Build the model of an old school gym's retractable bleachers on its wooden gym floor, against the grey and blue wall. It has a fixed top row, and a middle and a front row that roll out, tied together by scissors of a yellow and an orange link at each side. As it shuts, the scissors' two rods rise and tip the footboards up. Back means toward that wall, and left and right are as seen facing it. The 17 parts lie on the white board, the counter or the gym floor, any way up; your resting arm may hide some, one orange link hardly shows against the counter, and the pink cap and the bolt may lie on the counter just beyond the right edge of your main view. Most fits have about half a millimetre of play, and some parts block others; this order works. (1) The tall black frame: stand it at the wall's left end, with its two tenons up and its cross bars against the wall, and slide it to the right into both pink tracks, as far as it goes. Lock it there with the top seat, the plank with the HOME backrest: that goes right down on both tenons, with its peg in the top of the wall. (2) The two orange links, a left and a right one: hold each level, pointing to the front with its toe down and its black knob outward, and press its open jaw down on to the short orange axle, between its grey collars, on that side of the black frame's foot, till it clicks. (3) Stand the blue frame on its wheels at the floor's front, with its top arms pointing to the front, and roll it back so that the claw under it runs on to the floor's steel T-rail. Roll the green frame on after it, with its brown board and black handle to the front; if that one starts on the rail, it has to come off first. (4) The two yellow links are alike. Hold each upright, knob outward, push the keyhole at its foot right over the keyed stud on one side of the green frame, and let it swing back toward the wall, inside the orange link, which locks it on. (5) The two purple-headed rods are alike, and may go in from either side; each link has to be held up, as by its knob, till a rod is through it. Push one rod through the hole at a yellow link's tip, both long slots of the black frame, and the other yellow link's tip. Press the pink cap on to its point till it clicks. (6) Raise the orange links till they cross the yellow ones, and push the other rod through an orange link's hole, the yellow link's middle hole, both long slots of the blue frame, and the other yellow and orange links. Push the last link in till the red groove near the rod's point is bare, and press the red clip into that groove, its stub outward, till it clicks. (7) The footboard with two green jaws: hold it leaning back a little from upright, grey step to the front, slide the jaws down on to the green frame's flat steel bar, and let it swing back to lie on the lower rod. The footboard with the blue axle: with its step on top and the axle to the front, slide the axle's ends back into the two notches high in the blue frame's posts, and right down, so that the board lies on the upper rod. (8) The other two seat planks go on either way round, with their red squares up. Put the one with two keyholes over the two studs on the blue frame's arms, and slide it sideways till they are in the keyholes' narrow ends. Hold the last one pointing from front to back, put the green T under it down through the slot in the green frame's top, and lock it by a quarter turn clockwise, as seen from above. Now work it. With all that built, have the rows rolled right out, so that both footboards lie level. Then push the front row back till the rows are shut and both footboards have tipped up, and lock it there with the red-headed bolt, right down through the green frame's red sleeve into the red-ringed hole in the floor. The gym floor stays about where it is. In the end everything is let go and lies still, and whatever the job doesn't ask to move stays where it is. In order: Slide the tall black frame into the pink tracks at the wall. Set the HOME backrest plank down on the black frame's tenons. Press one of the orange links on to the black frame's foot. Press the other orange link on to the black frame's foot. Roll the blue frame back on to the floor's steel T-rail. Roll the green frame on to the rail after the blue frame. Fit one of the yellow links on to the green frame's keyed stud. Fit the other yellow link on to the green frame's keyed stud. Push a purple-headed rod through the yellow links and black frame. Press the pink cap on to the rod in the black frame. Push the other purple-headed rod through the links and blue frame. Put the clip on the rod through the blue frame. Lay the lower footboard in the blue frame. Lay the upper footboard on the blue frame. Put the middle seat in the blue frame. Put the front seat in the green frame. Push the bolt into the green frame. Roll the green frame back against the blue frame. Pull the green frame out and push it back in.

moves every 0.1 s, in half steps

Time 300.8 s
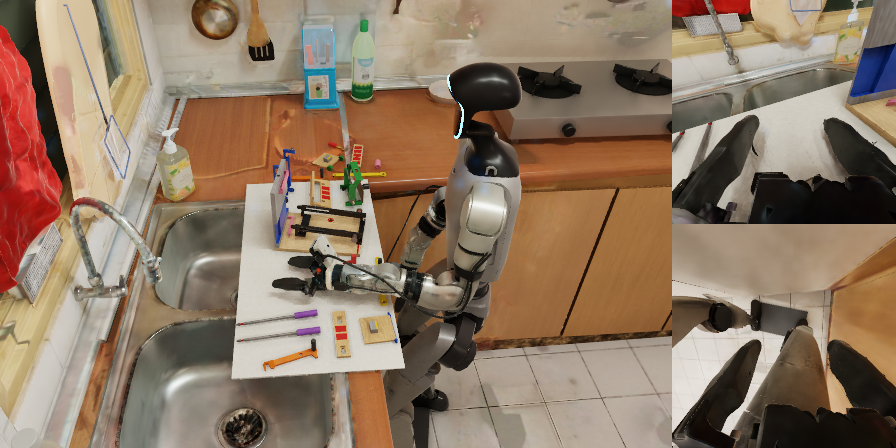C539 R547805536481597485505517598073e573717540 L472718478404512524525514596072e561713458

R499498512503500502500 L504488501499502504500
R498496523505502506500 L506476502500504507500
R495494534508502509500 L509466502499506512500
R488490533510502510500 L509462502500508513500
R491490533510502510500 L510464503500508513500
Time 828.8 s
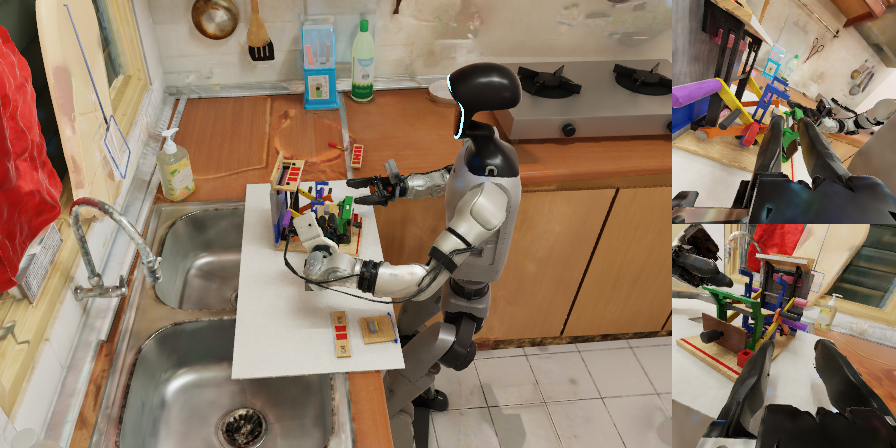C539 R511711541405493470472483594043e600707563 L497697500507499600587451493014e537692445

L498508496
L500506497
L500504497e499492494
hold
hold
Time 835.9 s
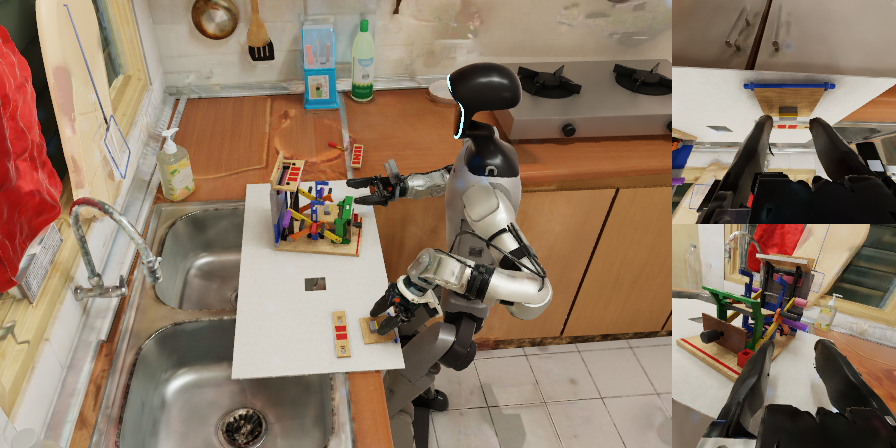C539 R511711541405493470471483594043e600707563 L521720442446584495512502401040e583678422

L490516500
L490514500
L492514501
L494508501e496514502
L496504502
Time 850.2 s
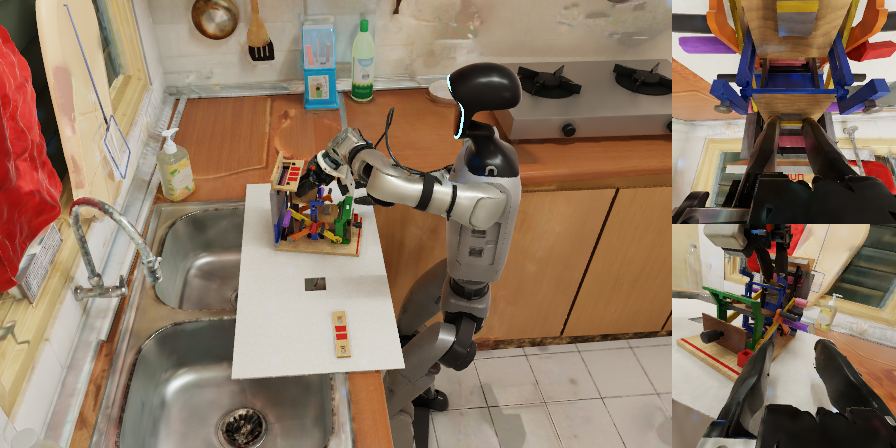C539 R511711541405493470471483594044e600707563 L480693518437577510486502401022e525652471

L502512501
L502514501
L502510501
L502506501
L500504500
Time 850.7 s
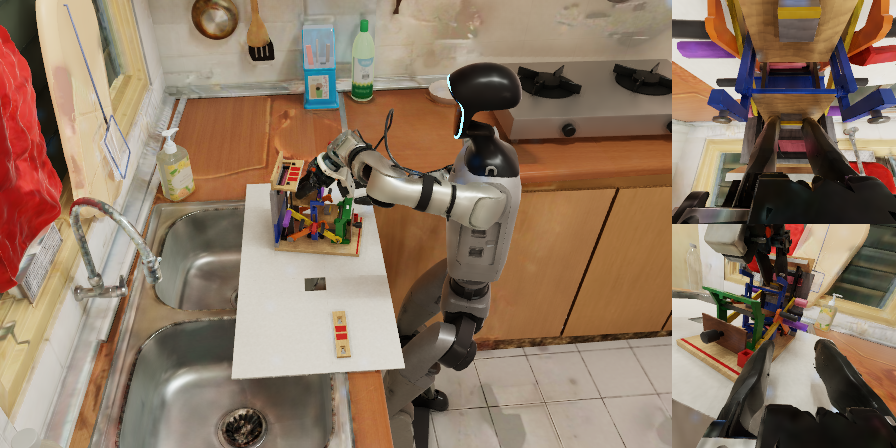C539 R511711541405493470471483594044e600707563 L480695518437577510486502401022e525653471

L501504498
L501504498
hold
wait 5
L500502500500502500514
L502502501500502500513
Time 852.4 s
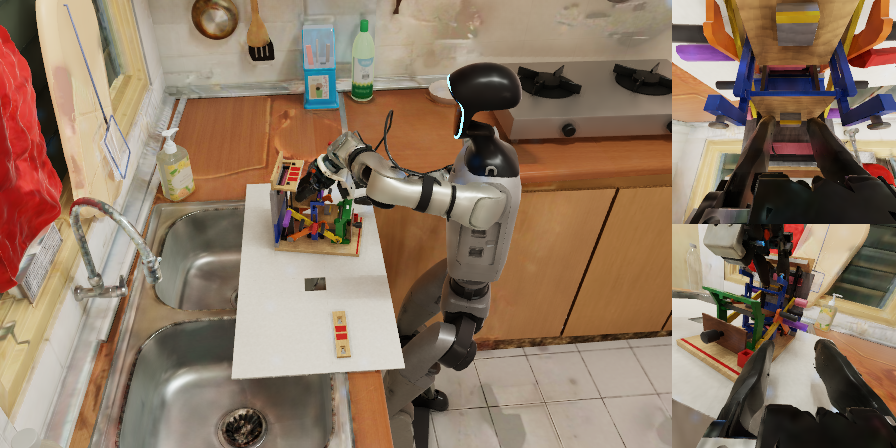C539 R511711541405493470471483594044e600707563 L480695518437577511486502401034e525653471

hold
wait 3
L516484499
L531466498
L542456497
L547456497
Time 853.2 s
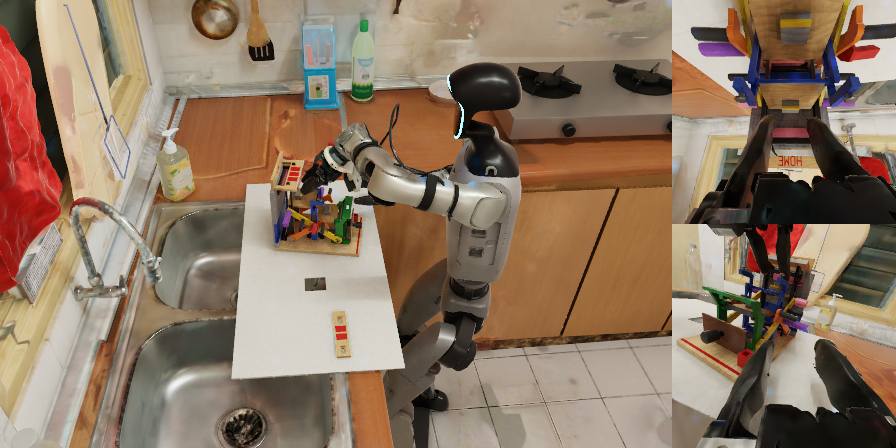C539 R511711541405493470471483594044e600707563 L484689518436576511486502401034e525650469

L531474498
L517492500
L506502499
hold
hold
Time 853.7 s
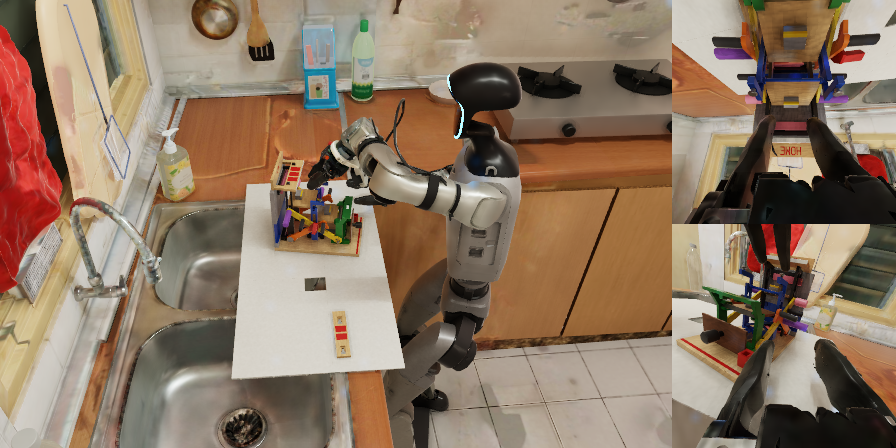C539 R511711541405493470471483594044e600707563 L487687518437577511485502401034e526648467

L502498474507490490514
L503496450514478481514
L508498436519472474508
L513502440520472473500
L516504442523472472500
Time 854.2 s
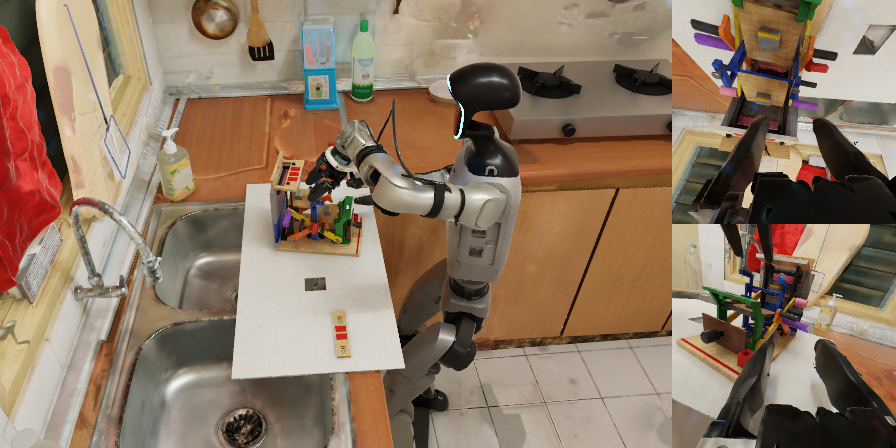C539 R511711541405493470471483594044e600707563 L487685506446583510505515401047e528648458

L516508445523470472500
L519510447522470474500e520492453
L520512450522470474500e522492457
L518516449522470474500
L519522452523470472500
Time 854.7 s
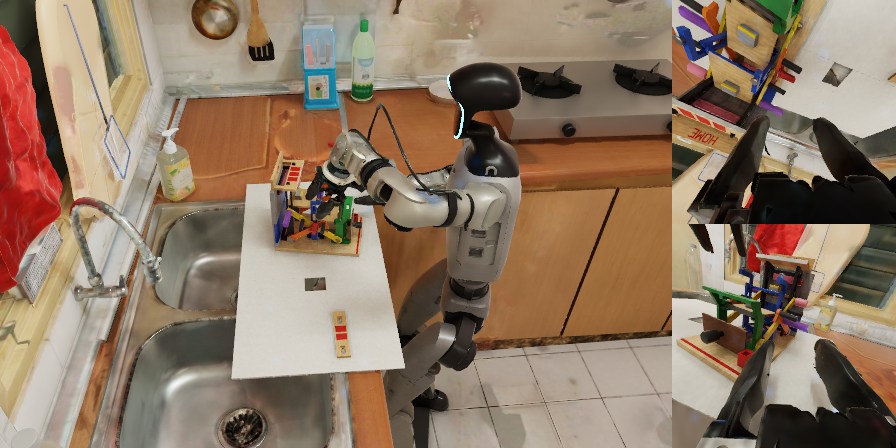C539 R511711541405493470471483594044e600707563 L490686492459590513533528410047e532648447

L519522454522470474500
L518522459522470474500
L517522460522470474500
L517522460522470474500
L515522459522470474500
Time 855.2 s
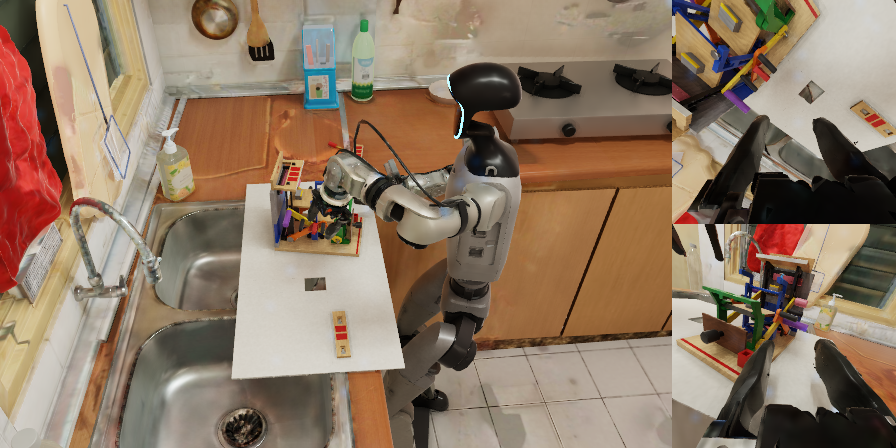C539 R511711541405493470471483594044e600707563 L493691481473594519560532426047e537651439

L514524461523470472500
L511526461523470472500
L509526462522468474500
L509526462522468474500
L508528459522468474500
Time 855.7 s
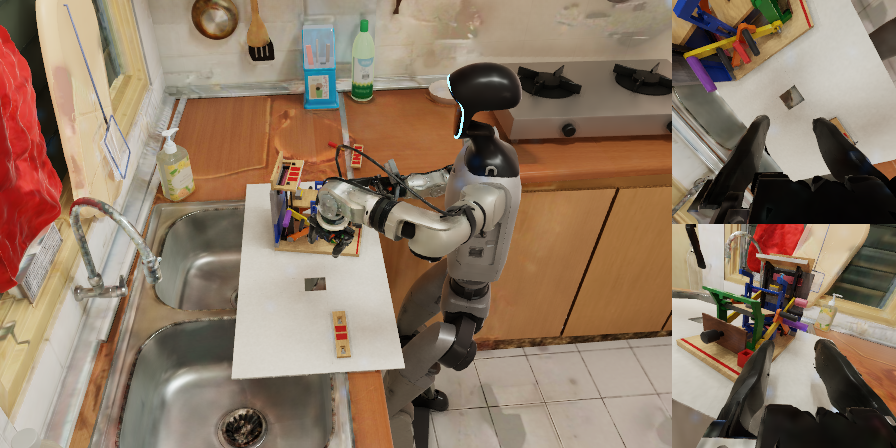C539 R511711541405493470471483594044e600707563 L495696472486595529582528449047e541653434

L508530456524466475500
L506530455522466477500
L506532452522466477500
L507534450522466477500
L507536443523464480500
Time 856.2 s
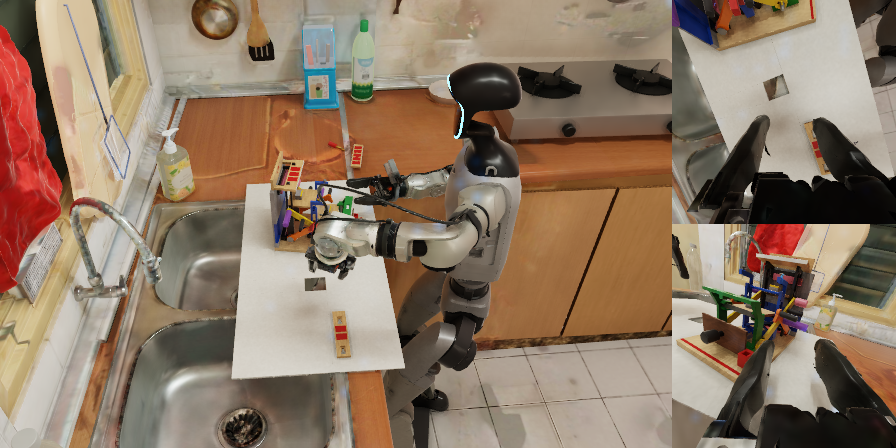C539 R511711541405493470471483594044e600707563 L497703460493591540596518477047e544656430

L507536440522462481500
L511538436518462483500
L513534440515466486500
L513528450512472491500
L513522460508478493500
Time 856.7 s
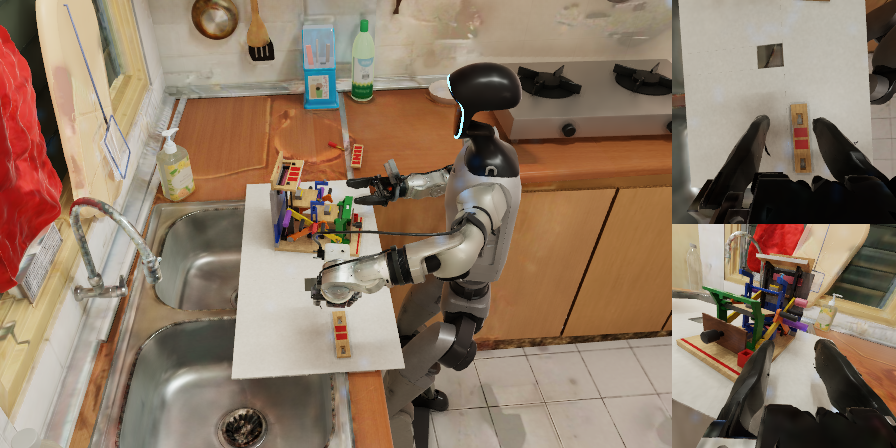C539 R511711541405493470471483594044e600707563 L499710448491587548600508503047e547659428

L515518464505482494500
L514518468505484494500
L512516471504488495500
L511514476501490496500
L511512478501490496500
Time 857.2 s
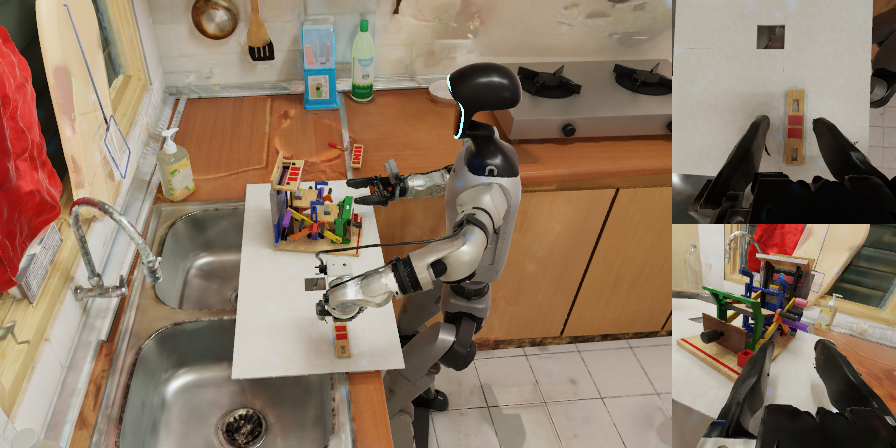C539 R511711541405493470471483594044e600707563 L501713442490586549599505512047e549660427

L512512481501490496500
L510512480501490496500
L510510480501492496500
L509510482502492497500
L508508489501494498500
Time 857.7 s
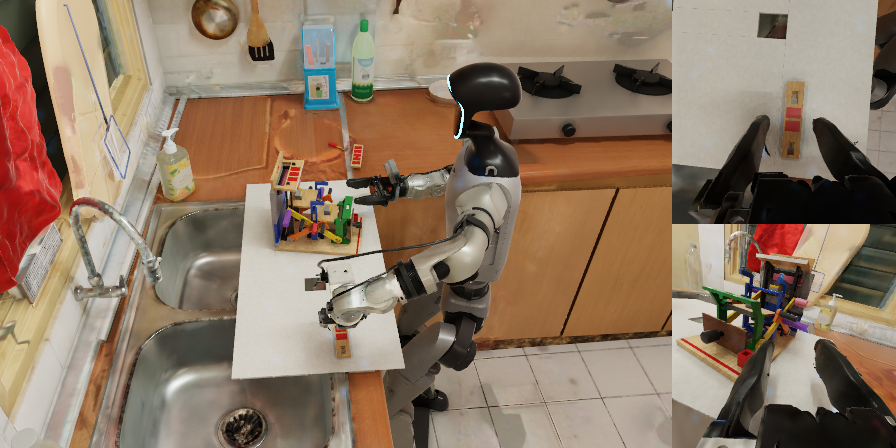C539 R511711541405493470471483594044e600707563 L502714440489586549599504516047e550660427

L506506492
L506504495
L506506495
L506506495
L505504496
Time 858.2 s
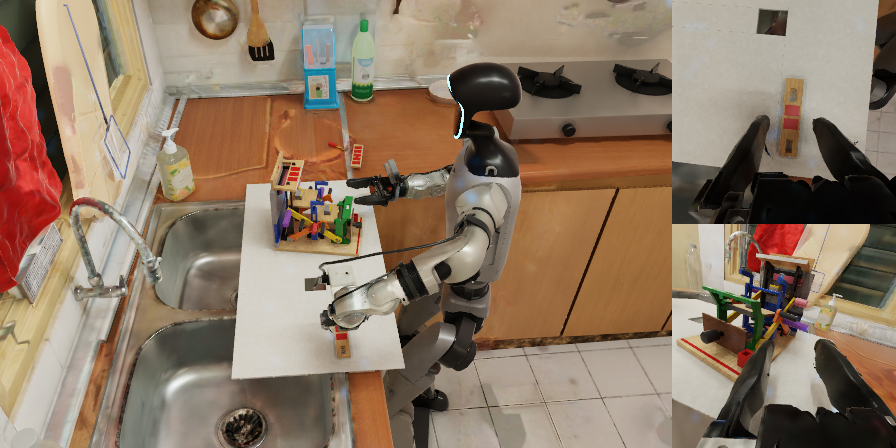C539 R511711541405493470471483594044e600707563 L503715439488586549598503518047e550660426

hold
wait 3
L499514504500504500500
L498526509500508500500
L497530510500510500500
L498518503498506499500
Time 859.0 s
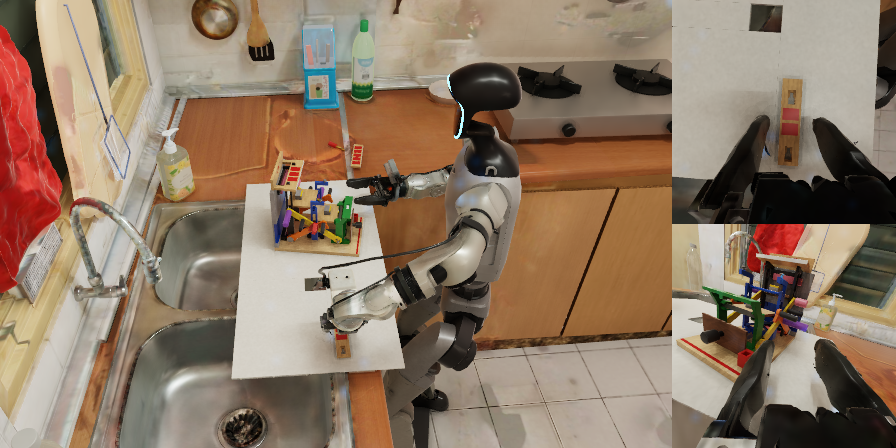C539 R511711541405493470471483594044e600707563 L503718440490586551599502515047e549662427

L499516502498506499500
L499516502
L500520503497506500500
L500518503
L500518503497506500500
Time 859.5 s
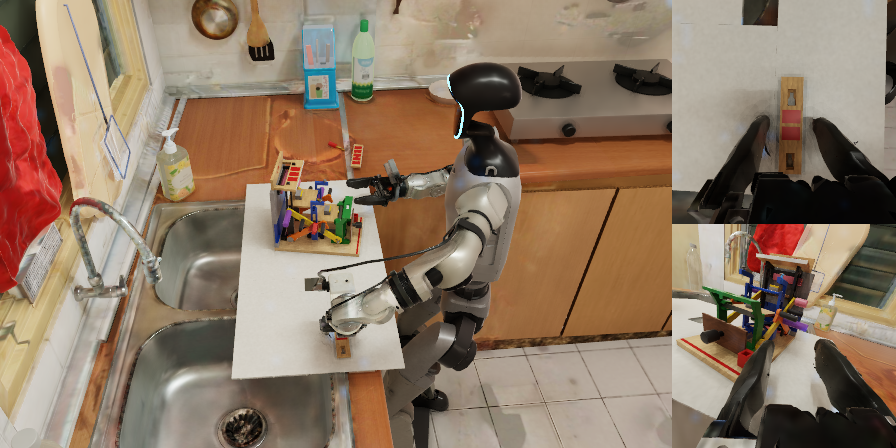C539 R511711541405493470471483594044e600707563 L503722441492586550599502511047e547664427

L499518504500506500500
L499514502
L498506499
hold
hold
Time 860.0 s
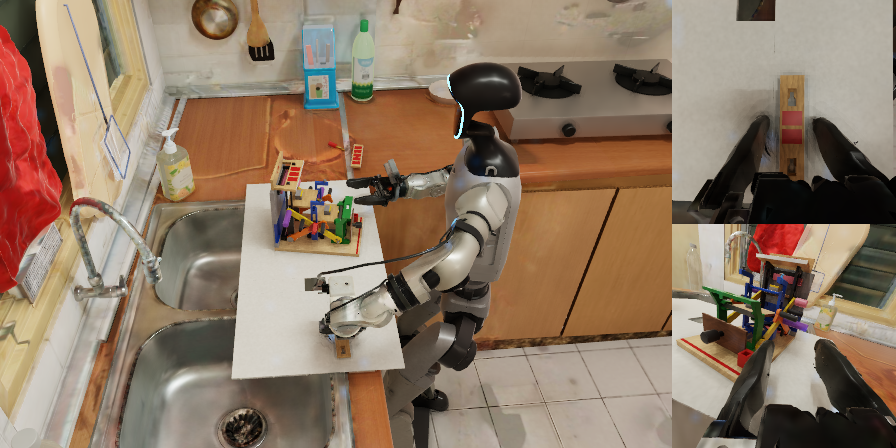C539 R511711541405493470471483594044e600707563 L503724441493586551600503509047e546665428

L500502500498500499460
L500502500498500499460
L500502500498500499467
L500500500500502500474
L500500500500502500474
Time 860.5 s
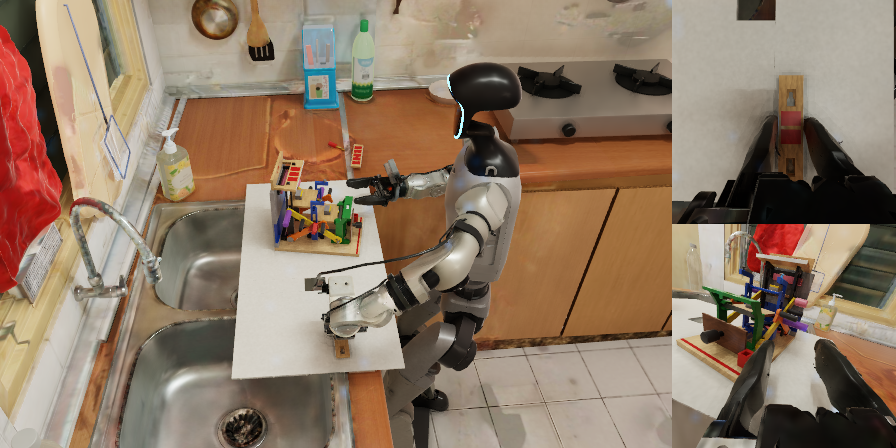C539 R511711541405493470471483594044e599707563 L503724441493586550600503509027e546665428

L500500500500500500474
hold
hold
hold
hold
L500470500500490500490
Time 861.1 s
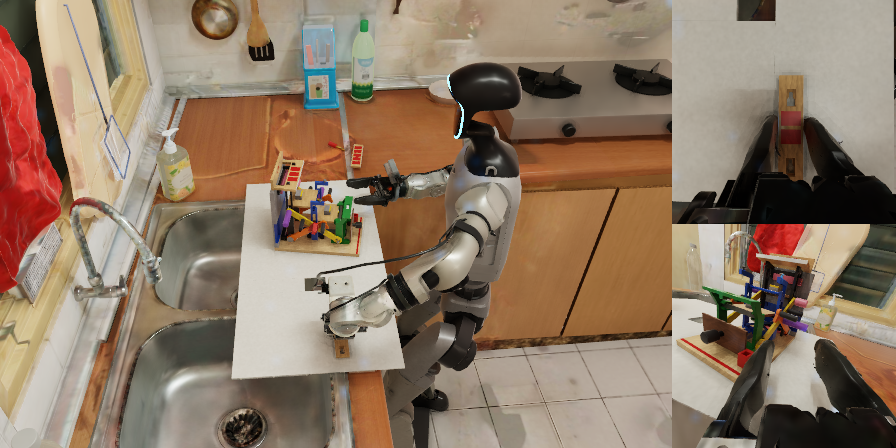C539 R511711541405493470471483594044e599707563 L503723441493586550599503510027e546665428

L500440500500480500490
L496436529506486499490
L491452563515500496490
L489460579520508497490
L490458577520510497490
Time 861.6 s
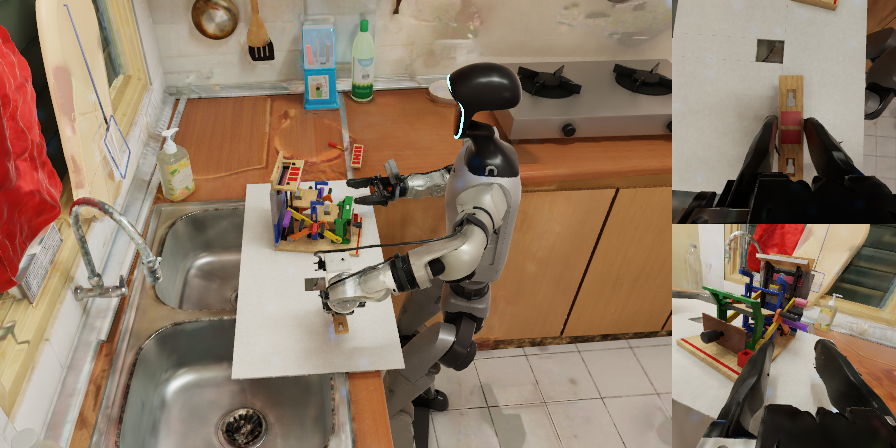C539 R511711541405493470471483594044e599707563 L501713448491584553599501515027e549659427

L492458581518510499490
L492458581517512498490
L495456581516512499490
L497454580514514498490
L499456579514514498490
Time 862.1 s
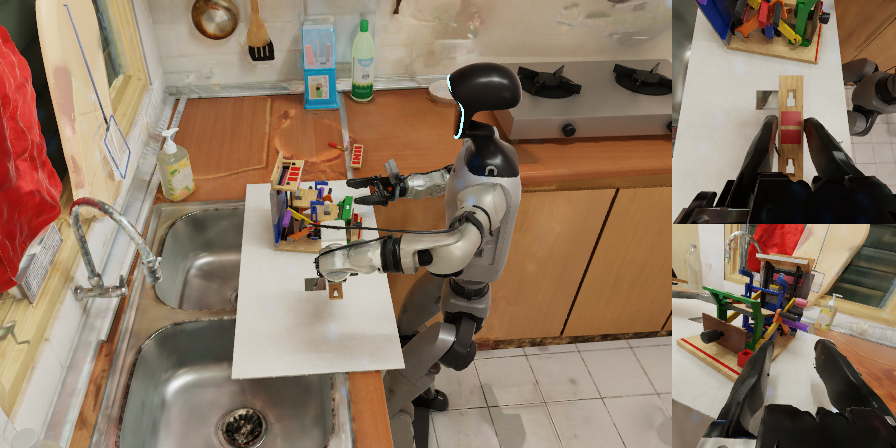C539 R511711541405493470471483594044e599707563 L500704466498578563600498505027e545658430

L500456580511516498490
L502454581508516499490
L503454580507516498490
L505456581504516498490
L504456578501514498490
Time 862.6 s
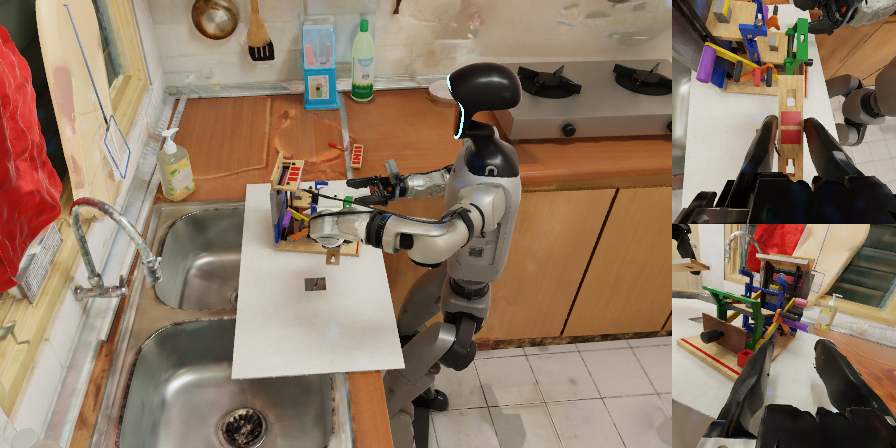C539 R511711541405493470471483594044e599707563 L500696482507575565600496494027e539656435

L503456577501514498490
L501458576498512499490
L497458578497510500490
L495458576494508501490
L493462577493504502490
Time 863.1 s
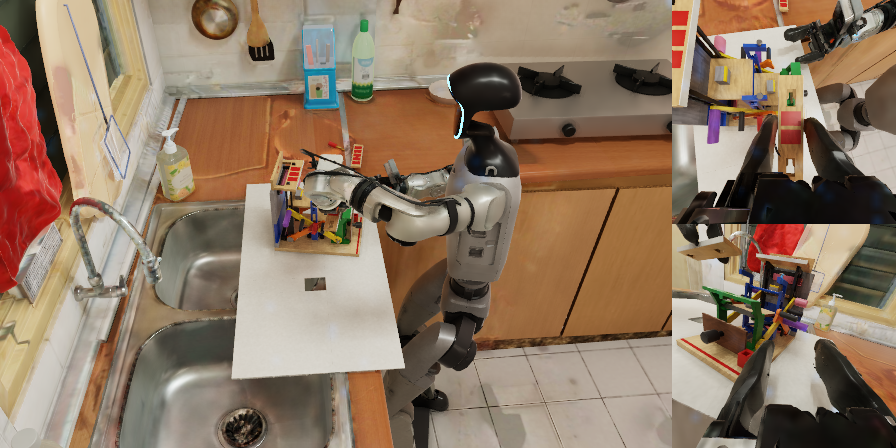C539 R511711541405493470471483594044e599707563 L500688500514578561599494484027e531652446

L488466576491500506490
L487470575491498506490
L484480568490494510490
L481488558489490512490
L484494548490490513490
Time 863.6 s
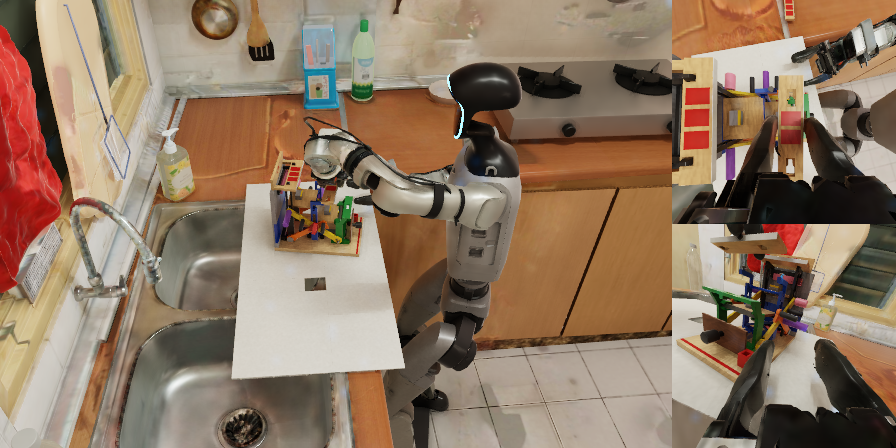C539 R511711541405493470471483594044e599707563 L499685515511583554599497485027e527649460

L486494539492490511490
L487494530494492511490
L491494526497496508490
L488498513498498506490
L488502509
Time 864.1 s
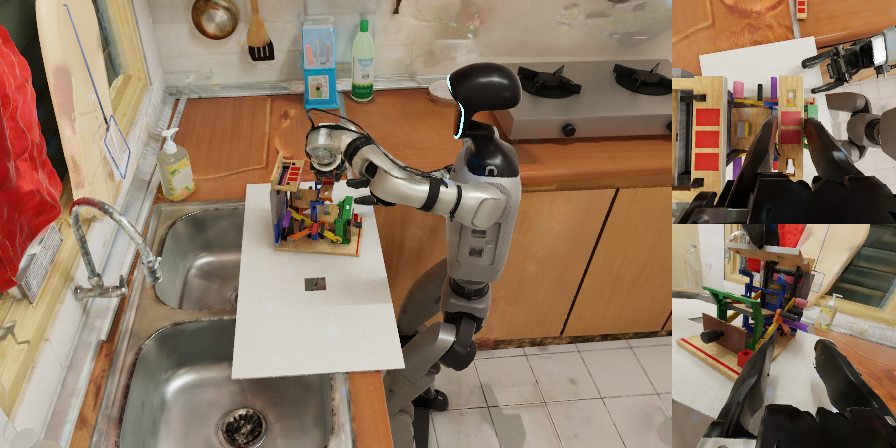C539 R511711541405493470471483594044e599707563 L497686520505586551599500490027e526648466

L487504508
L488506506
L486506505
L489504504
L494500505
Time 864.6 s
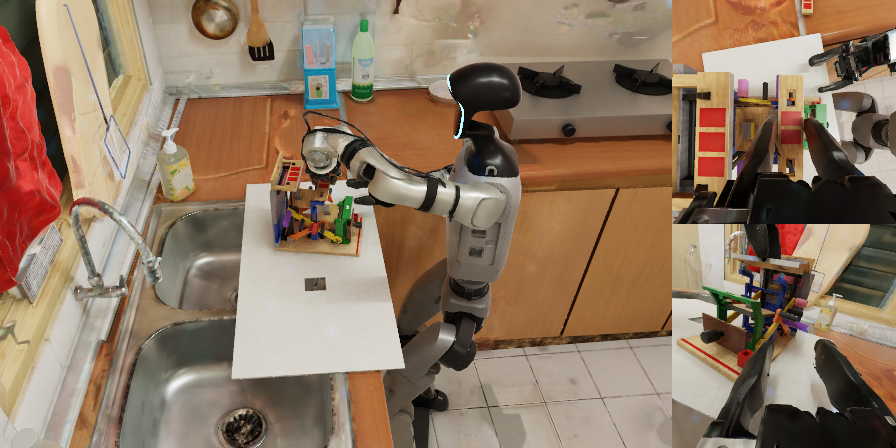C539 R511711541405493470471483594044e599707563 L495688520504586551600501490027e526650467

L498496506
L499496504
L501496506
L499494504
L499494504
L500494503
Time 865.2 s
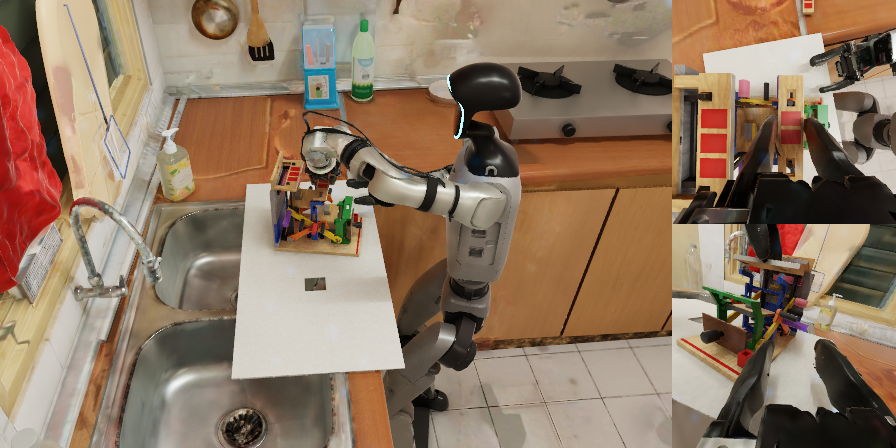C539 R511711541405493470471483594044e599707563 L494688521504586551599502490027e526650468

L500496503
L500496503
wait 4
L501504498
L501508498500498500490
L501510498
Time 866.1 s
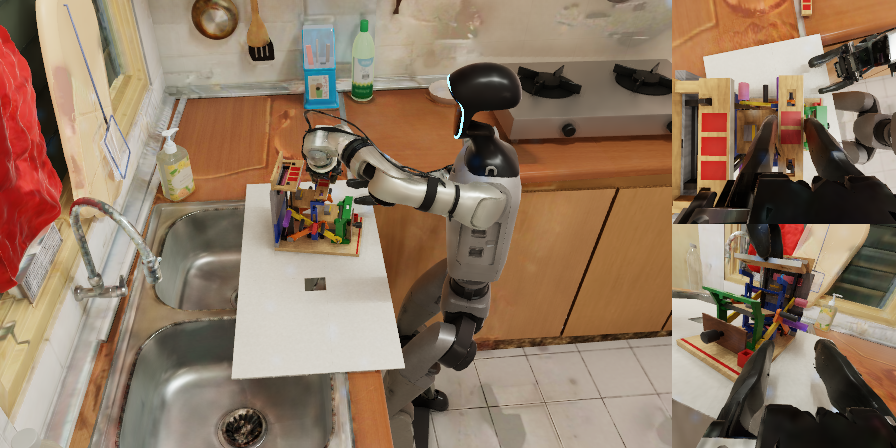C539 R511711541405493470471483594044e599707563 L495688521503586551599503489027e526650468

L500512497
L500510497
L501506498
L501504498
L502504497
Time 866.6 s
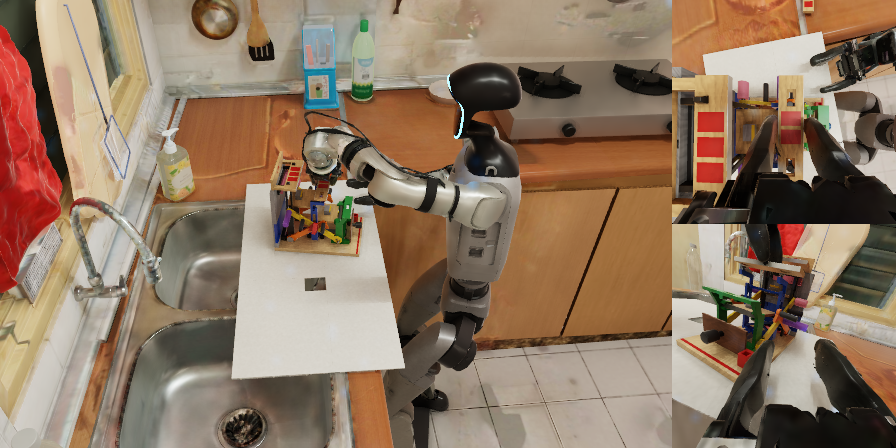C539 R511711541405493470471483594044e599707563 L495689521503586551599503489027e525650468

L502504497
L500504497
hold
hold
hold
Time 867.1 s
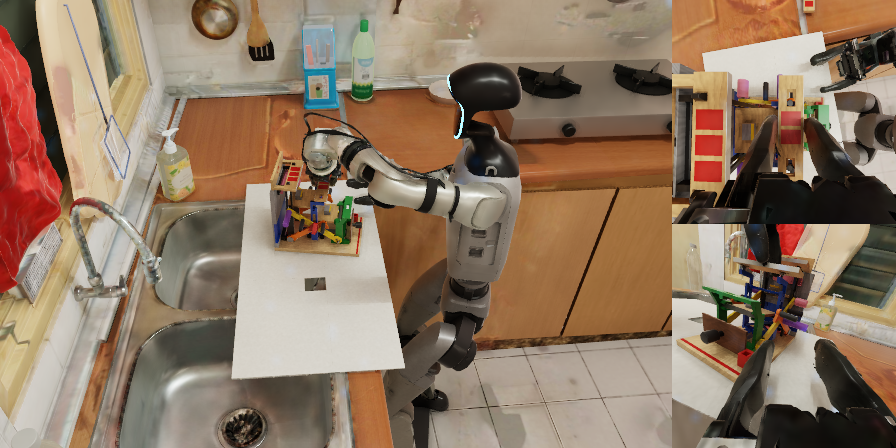C539 R511711541405493470471483594044e599707563 L495689521503586551599503490027e525650467

hold
L500502500
L500504500
L500508500
L500508500
L502508501
L502508501
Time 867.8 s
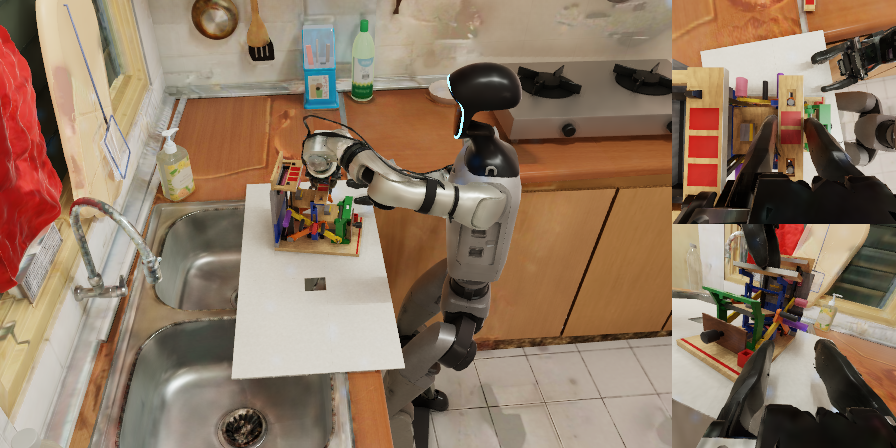C539 R511711541405493470471483594044e599707563 L494691521503586551600502490027e525651467

L502506501
hold
hold
hold
L501502498
L501500498
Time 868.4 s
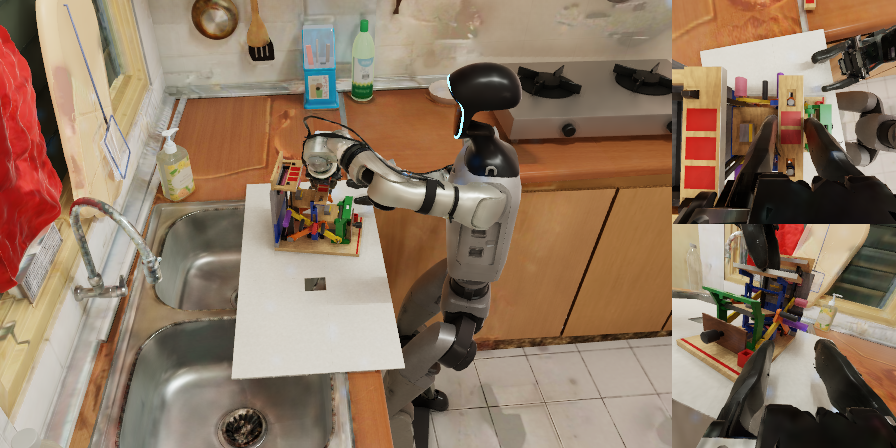C539 R511711541405493470471483594044e599707563 L494691521503586551599503490027e525651467

L501500496
L499500494
L499500494
L499500492
L499500492
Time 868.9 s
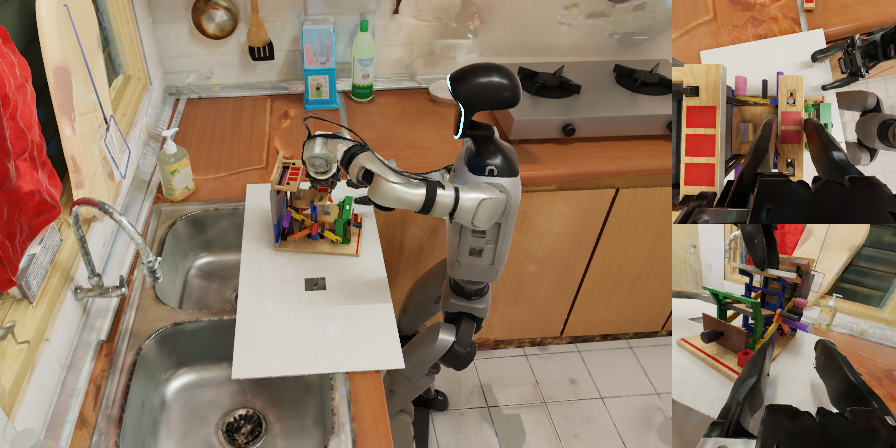C539 R511711541405493470471483594044e599707563 L494691520503586551599503490027e525651466

L499500492
L498500493
L499500492
L497500490
L497500490
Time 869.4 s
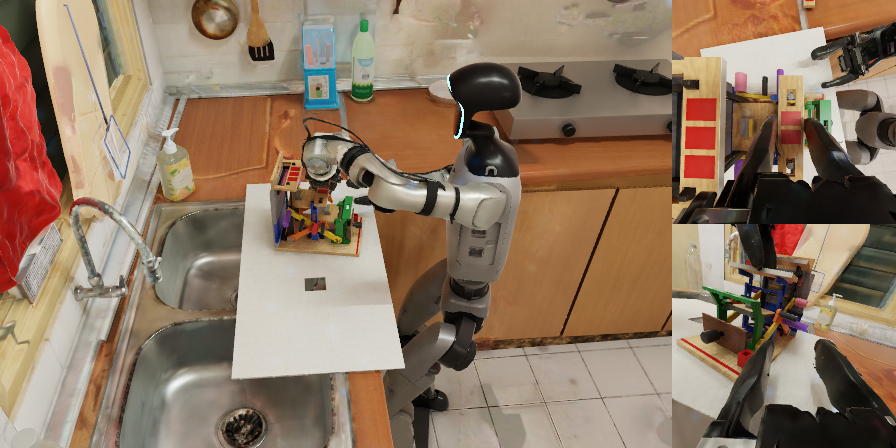C539 R511711541405493470471483594044e599707563 L494691519503586551599503490027e525651465

L498500493
L498500493
L498500493
L499500494
L498500496
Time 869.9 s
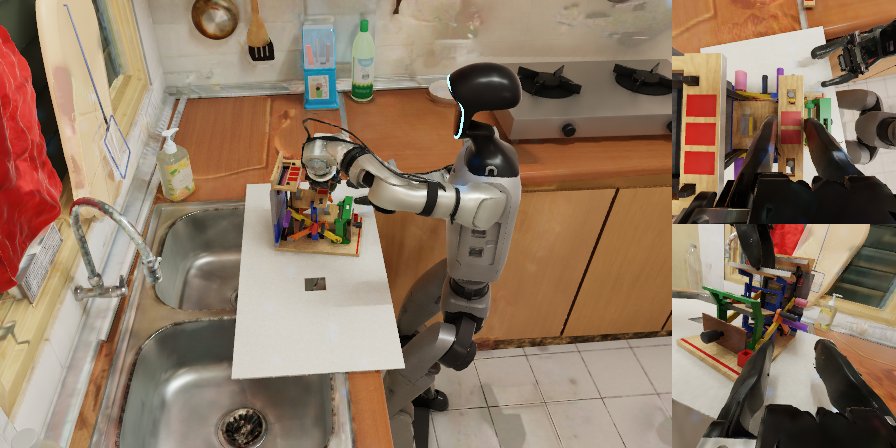C539 R511711541405493470471483594044e599707563 L494691518503586552599502490027e525651464

L498500496
hold
hold
hold
L498500496
L498500496
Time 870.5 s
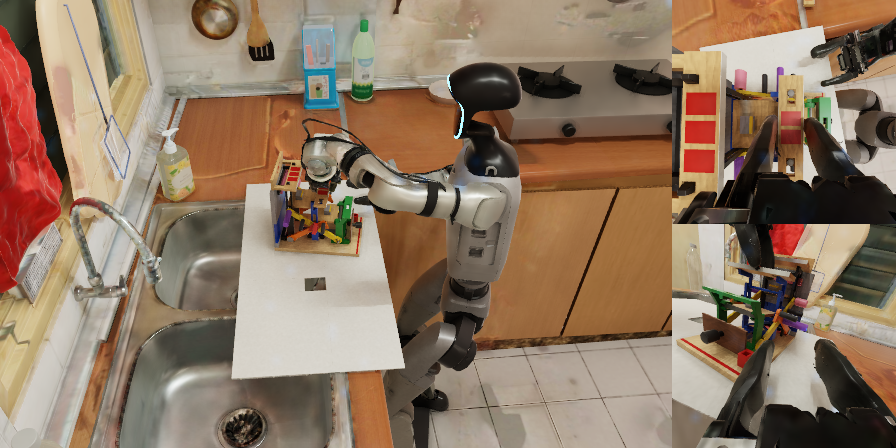C539 R511711541405493470471483594044e599707563 L494691518503586551599502490027e525651464

L498500496
L498500496
L499500494
L498502496
L498502496
L500500500
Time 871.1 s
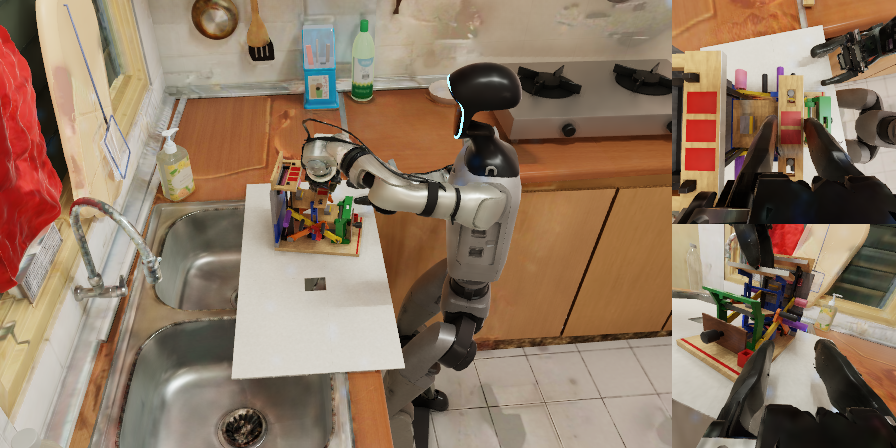C539 R511711541405493470471483594044e599707563 L494691518503586552599503490027e525651464

hold
hold
hold
hold
hold
L500500503500502500514
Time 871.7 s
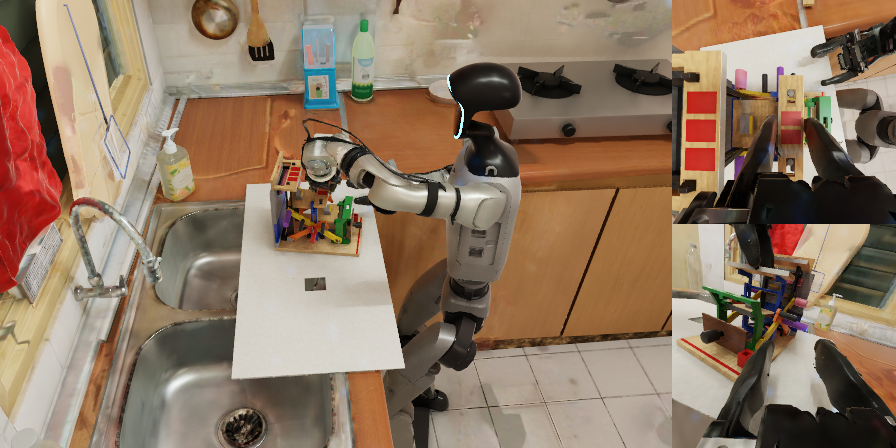C539 R511711541405493470471483594044e599707563 L494691518503586551599503490027e525651464

L500500503500502500513
L500500503502502501511
L502498507
L504498505
L502498504
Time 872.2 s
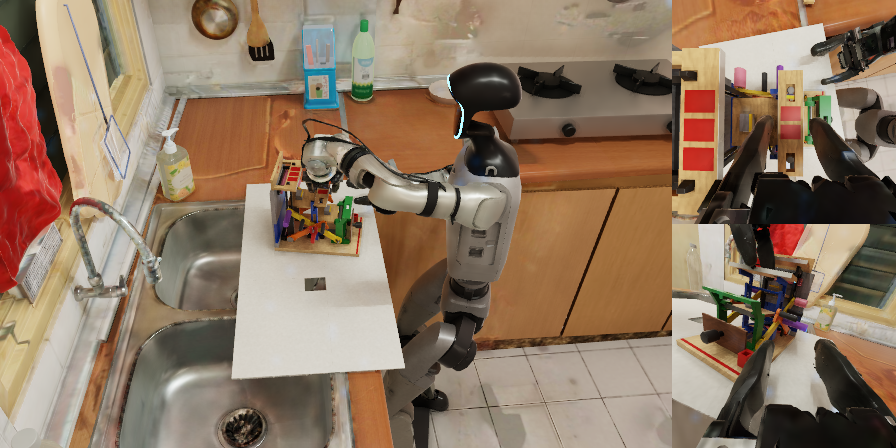C539 R511711541405493470471483594044e599707563 L494691517503586551599502490039e525651464

L502498504
hold
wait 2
R497500500506494499500 L499490494
R494500501512490501500 L498480489
R490500503514486501500 L496472482
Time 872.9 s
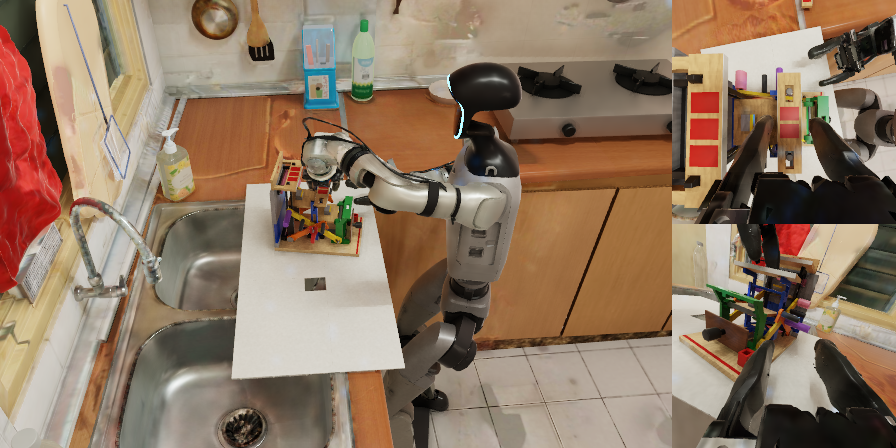C539 R511711541406494467468480593044e599707564 L495690517504586552599502489039e526651464

R489500504514484501500 L494470478
R494500505510490500500 L495480484
R494500508511490498500 L495480484
R492502507514488498500 L495476484
R491502508518486499500 L493470480
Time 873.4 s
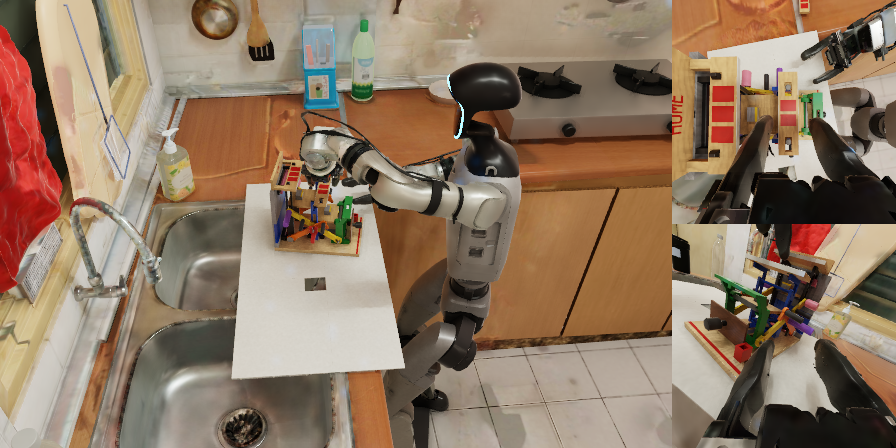C539 R509711541410498456459471586044e596705568 L494684514504585552599502489039e527648462

R491502508516486499500 L493472480
R493500510517486498500 L492486474506494502500
R492500514520486497500 L494498468514494501500
R492500514520486497500 L498506469523494500500
R492500514515490496500 L505504484519500502500
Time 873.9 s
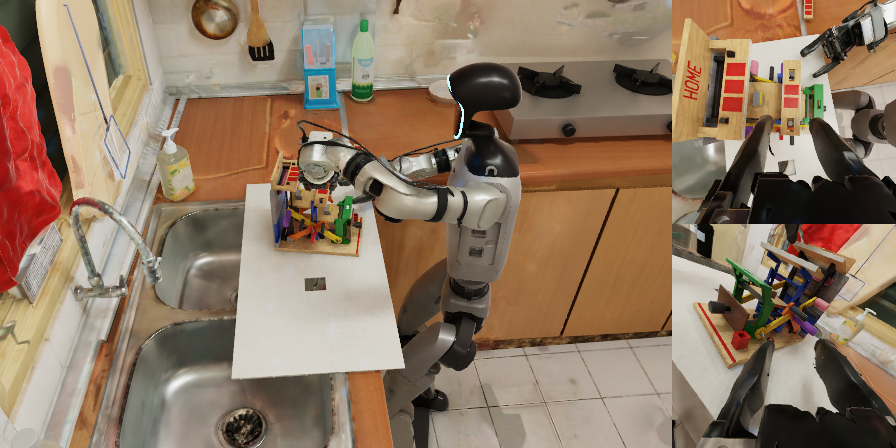C539 R508712542417507445447459574044e591701572 L493683507502581559600503494039e528649454

R494498515517490498500 L505502486519498504500
R494498518520488497500 L505504484519496504500
R492498521521488496500 L505506476524494505500
R491496518517490498500 L506502485519498504500
R494496521517490498500 L507502488521498506500
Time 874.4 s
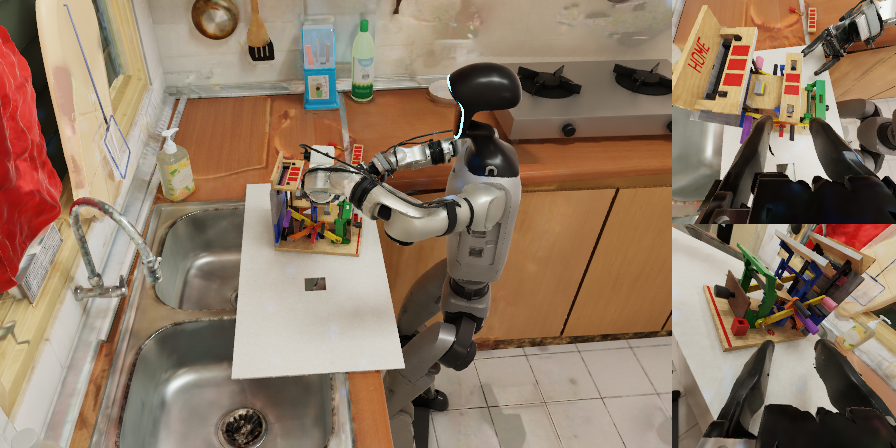C539 R507712544423518439439451562044e588698575 L493685502496571570600506499039e532654444

R495496524520490497500 L506506485522496507500
R494496528524488495500 L505508476527492508500
R493494522517492498500 L507502490520496507500
R495496526519492494500 L506502495521496508500
R497498530523490492500 L503508492527494508500
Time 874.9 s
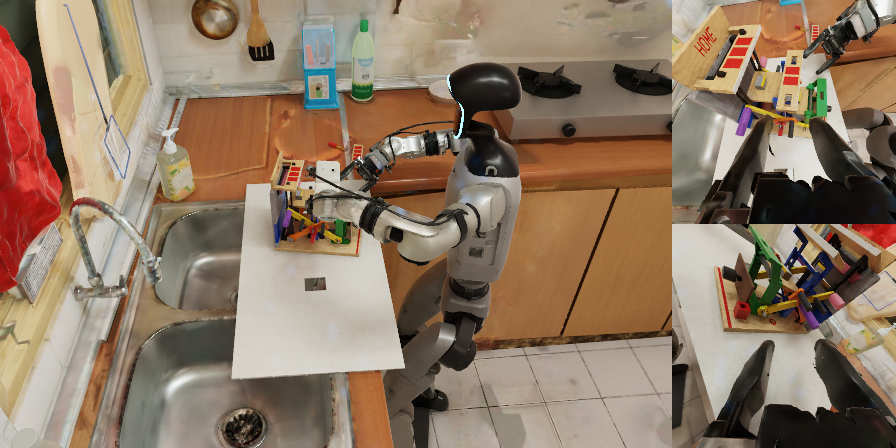C539 R506712548430531435431445548044e585694577 L494689497490560580599509506039e537658436

R496496532525492494500 L501510488527492508500
R498496536526492492500 L499506492530494507500
R501498538529492492500 L498506493530492507500
R500498537527492490500 L493508492528492506500
R501498538526494489500 L492504491528492506500
